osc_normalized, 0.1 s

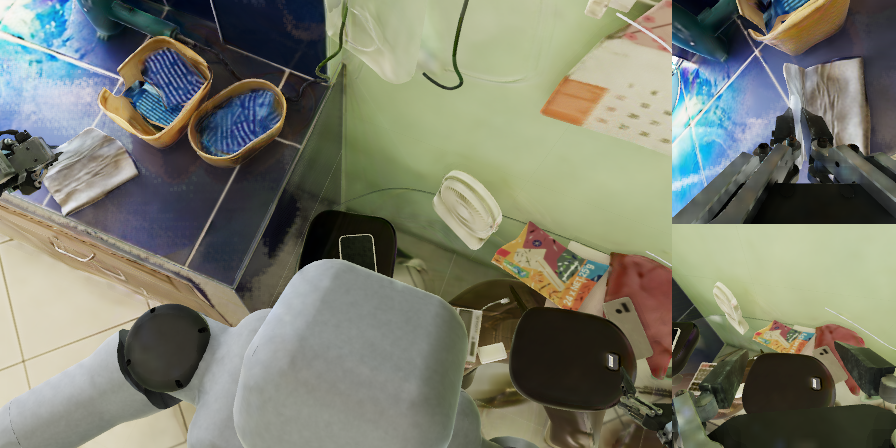R 299 -463 -23, 76 30 -57, 37 -93 1, 88. L 228 626 110, 67 6 -74, -47 -73 -49, 9. Camera -20 -6 1077, 31 13 -94, 39 -92 0

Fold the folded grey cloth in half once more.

[0.000, 0.000, 0.000, 0.000, 0.000, 0.000, -1.00, -0.045, -0.070, -0.056, 0.065, -0.043, 0.006, 1.00]
